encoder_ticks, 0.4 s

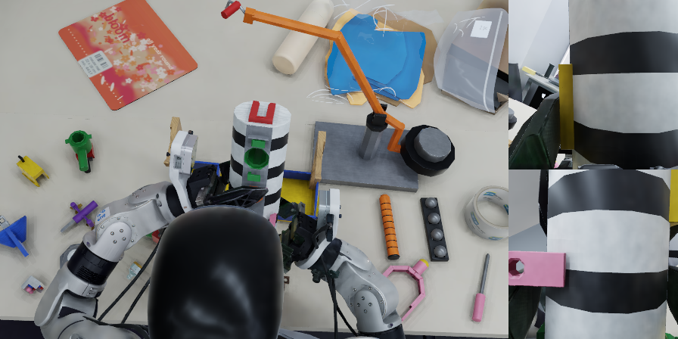R joints -9 -19 -1 -35 70 32 39, 214 -12 235, 31 84 45, 88 -7 -46, 78. L joints -41 39 -14 -22 -93 31 -25, 243 -29 283, 12 -91 39, -88 9 47, 70. Camera -101 -28 893, 50 1 -87, 3 -100 0
1948,1832,2037,1651,2841,2416,2495,78,1582,2487,1889,1796,985,2401,1763,70

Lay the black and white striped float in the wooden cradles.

1953,1827,2031,1655,2843,2414,2502,79,1585,2487,1894,1794,987,2396,1762,29
